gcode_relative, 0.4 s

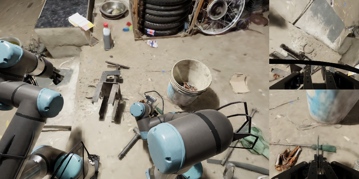R 376 -151 53, 41 -38 -83, -67 -74 1, 7. L 377 342 437, 49 -1 -87, 70 60 39, 30. Camera -88 -15 989, 56 -1 -83, -1 -100 1

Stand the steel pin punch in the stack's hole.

T1 G91 G1 X-0.1 Y-21.6 Z9.5 A-6.4 B7.3 C7.2 S0.3
T2 G91 G1 X0.0 Y0.0 Z0.0 A0.0 B0.0 C0.0 S29.5
